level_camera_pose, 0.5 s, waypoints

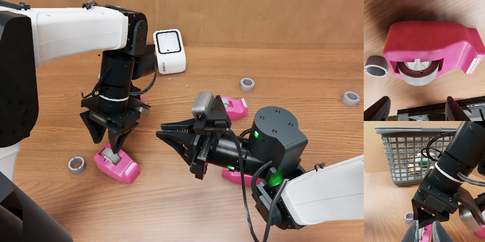R -32 366 269, -94 1 34, 34 1 94, 12. L -160 456 307, -25 89 -39, 85 0 -53, 47. Camera 545, 0 78 63, 100 0 0
R492591317406501534534501594012 L460614327475589461585500447047

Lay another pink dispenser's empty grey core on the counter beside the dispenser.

R489594319406501533533501594012 L460611327476589462585500447042
